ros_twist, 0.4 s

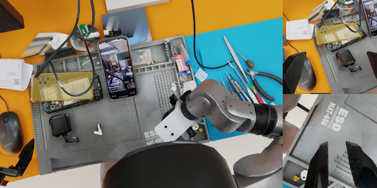R 125 -56 47, -18 42 -89, 87 49 6, 23. L 162 273 173, 74 -33 -59, -38 -92 4, 82. Camera 104 18 698, 17 -4 -98, -21 -98 0

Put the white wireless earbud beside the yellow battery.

right_twist: {linear: {x: 0.012, y: 0.048, z: -0.001}, angular: {x: -0.07, y: -0.07, z: 0.25}}
right_gripper: {position: 0.023}
left_twist: {linear: {x: 0.000, y: 0.000, z: 0.000}, angular: {x: 0.00, y: 0.00, z: 0.00}}
left_gripper: {position: 0.082}
